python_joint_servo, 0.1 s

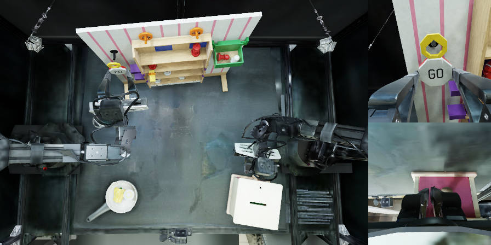R joints -23 -4 58 56 64 -142, -70 -243 67, -75 13 -65, -16 -99 -1, 0. L joints -1 2 33 87 94 -123, 215 173 269, 100 8 1, 8 -100 -2, 43. Camera 15 -2 855, 11 -1 -99, 0 -100 1
right.servo_j([-0.404, -0.065, 1.010, 0.971, 1.123, -2.481])
right.gripper.move(0.000)
left.servo_j([-0.009, 0.032, 0.569, 1.525, 1.649, -2.154])
left.gripper.move(0.043)

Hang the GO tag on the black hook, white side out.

left.servo_j([0.002, 0.016, 0.566, 1.511, 1.618, -2.140])
left.gripper.move(0.000)
